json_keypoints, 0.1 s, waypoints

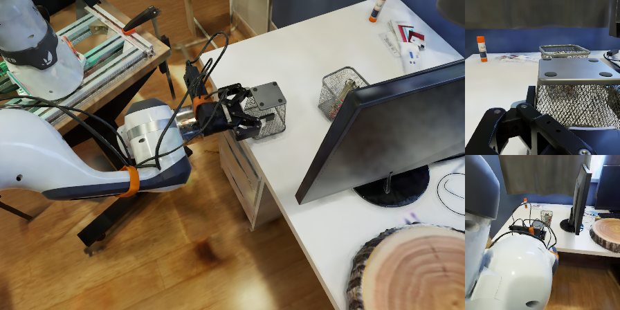R 451 294 102, 48 88 -1, 88 -48 0, 77. Camera 680 -92 681, -30 35 -89, 75 67 1
{"arm": {"points": [393.2, 188.7, 102.7, 408.5, 317.3, 101.8, 493.7, 270.4, 101.7]}}

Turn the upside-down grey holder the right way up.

{"arm": {"points": [380.2, 205.9, 121.0, 426.2, 320.3, 122.1, 472.6, 287.5, 120.7]}}
